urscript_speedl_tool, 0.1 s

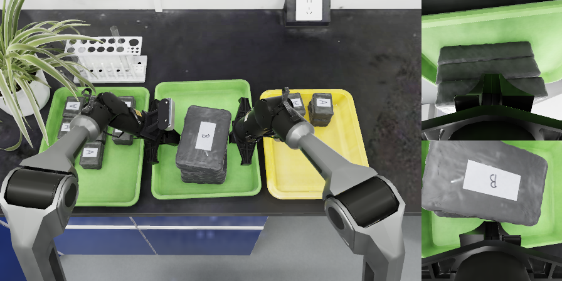R 54 803 442, -31 92 23, -1 -24 97, 0. L -99 807 441, 61 78 10, 0 -12 99, 0. Camera 896, -1 88 48, 100 1 0

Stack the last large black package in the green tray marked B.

speedl(in_tool([0.006, 0.017, -0.061, 0.00, 0.00, 0.00]), a=5) # right
rq_move(255) # right
speedl(in_tool([-0.025, 0.007, -0.053, 0.00, 0.00, 0.00]), a=5) # left
rq_move(255) # left
